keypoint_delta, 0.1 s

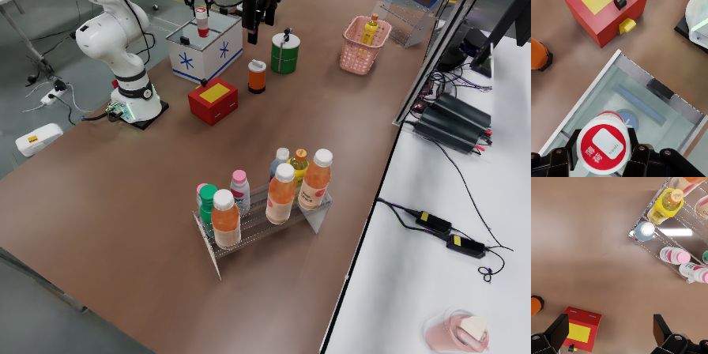R 9 363 694, -1 100 5, -42 4 -90, 87. L -241 600 1281, 5 98 -21, -98 1 -20, 51. Camera 877, 4 81 59, 100 -5 0

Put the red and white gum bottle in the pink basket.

R493509510498500491502498505 L500496502540499506461500490
